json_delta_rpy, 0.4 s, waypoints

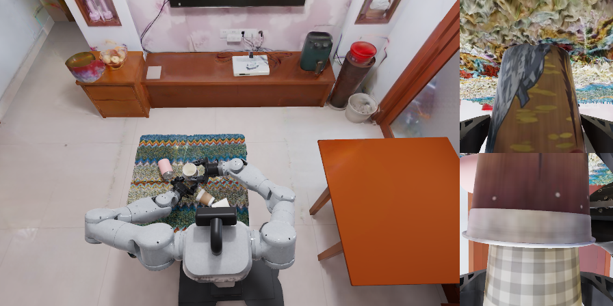R 440 171 161, 0 99 -12, -100 0 -1, 68. L 439 175 57, 76 -44 -47, 49 87 -1, 69. Camera -163 -47 1362, 51 0 -86, -1 -100 -1

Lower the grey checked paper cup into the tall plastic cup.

{"right": {"position": {"x": -0.6, "y": 0.1, "z": -12.8}, "rotation": {"roll": -0.1, "pitch": 0.4, "yaw": 0.0}, "grip": 0.83}, "left": {"position": {"x": 0.5, "y": -0.4, "z": 0.9}, "rotation": {"roll": 0.0, "pitch": 0.1, "yaw": 0.0}, "grip": 0.85}}
